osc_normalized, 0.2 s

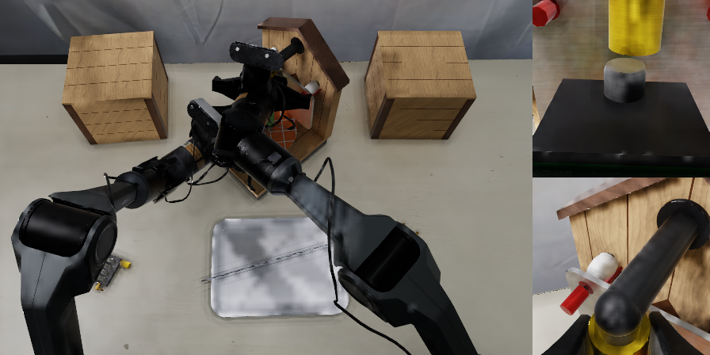R 515 3 232, 87 -21 -45, -24 -97 0, 28. L 489 42 133, 67 -72 -17, -73 -68 0, 64. Camera 4 6 852, 45 0 -89, 0 -100 -1

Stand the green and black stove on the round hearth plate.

[0.000, 0.000, 0.000, 0.000, 0.000, 0.000, 0.59, -0.001, -0.003, -0.019, 0.004, 0.011, -0.001, -0.10]
